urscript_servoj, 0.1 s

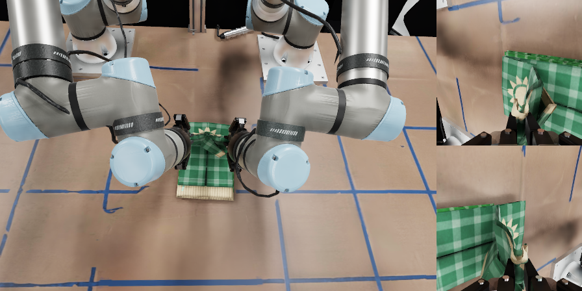R joints 104 -58 73 -72 -69 101, 472 -16 171, -60 23 -76, -79 -2 62, 12. L joints -99 -120 -76 -110 74 -94, 475 87 168, -62 -19 -76, 78 -6 -62, 12. Camera 860 6 810, -50 7 -86, 3 100 7
servoj([1.8195, -1.0074, 1.2801, -1.2517, -1.2010, 1.7690]) # right
rq_move(221) # right
servoj([-1.7304, -2.1029, -1.3312, -1.9221, 1.2878, -1.6384]) # left
rq_move(221) # left

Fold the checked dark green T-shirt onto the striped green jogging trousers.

servoj([1.8062, -0.9026, 1.1766, -1.1634, -1.1904, 1.7311]) # right
rq_move(255) # right
servoj([-1.7218, -2.2079, -1.2280, -2.0021, 1.2798, -1.6178]) # left
rq_move(255) # left
